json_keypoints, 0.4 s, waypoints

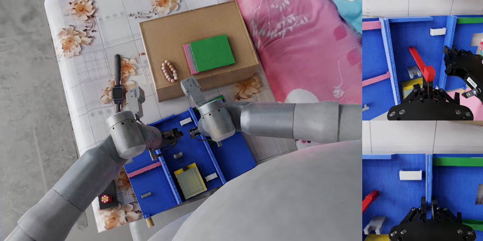R 343 -81 30, 17 3 -98, 10 -99 -2, 9. L 322 14 108, 3 -37 -93, 9 -92 38, 0. Camera 130 51 1026, 25 -8 -96, -31 -95 0
{"right": {"points": [321.8, -85.2, 148.1, 341.4, -66.5, 30.2, 344.3, -95.8, 29.7]}, "left": {"points": [318.2, 59.3, 219.2, 323.1, 5.2, 111.7, 321.3, 23.6, 104.2]}}

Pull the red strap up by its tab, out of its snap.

{"right": {"points": [321.7, -85.4, 148.0, 341.7, -71.2, 30.1, 343.7, -91.1, 29.7]}, "left": {"points": [313.1, 55.9, 216.5, 315.4, 3.1, 108.3, 313.6, 21.7, 101.1]}}
